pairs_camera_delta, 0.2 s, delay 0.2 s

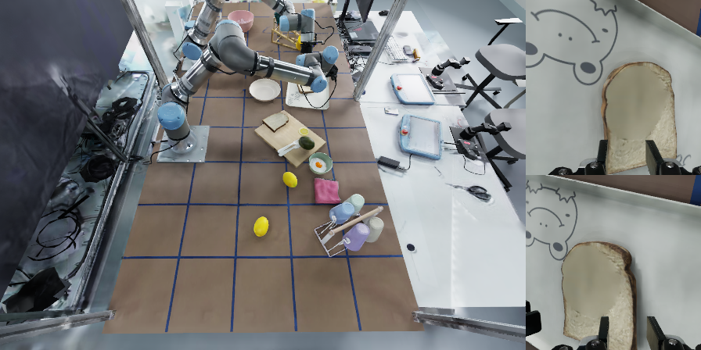R 300 -545 1379, -8 9 99, 14 99 -8, 37. L 274 -650 1434, 8 80 59, 16 58 -80, 36. Camera 1010, 1 -49 -87

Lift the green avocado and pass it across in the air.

R: position x=+0 y=+197 z=-134 rotation rx=-13.6 ry=+8.7 rz=+20.5 grip=-1 | L: position x=+0 y=+0 z=+0 grip=+1
